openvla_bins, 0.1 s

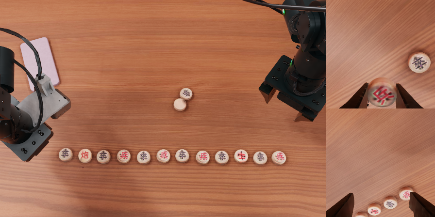R 228 -4 696, 0 45 89, 80 54 -27, 58. L -236 53 695, 5 25 97, 76 62 -20, 23. Camera 707, 0 -44 -90

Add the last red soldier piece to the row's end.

128 128 128 128 128 128 164 128 132 132 125 127 127 0
